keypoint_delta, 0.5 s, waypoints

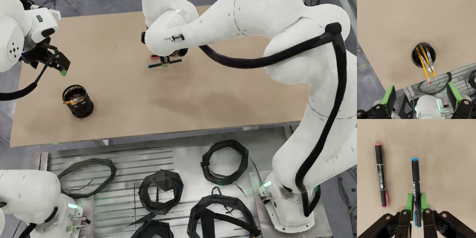R -73 949 717, 1 100 -1, 23 -1 -97, 10. L -388 735 532, -2 99 14, 97 5 -23, 80. Camera 1001, -2 89 45, 100 2 0

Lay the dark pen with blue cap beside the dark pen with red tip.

R515534502504501492495501510 L500500500505500499496500501
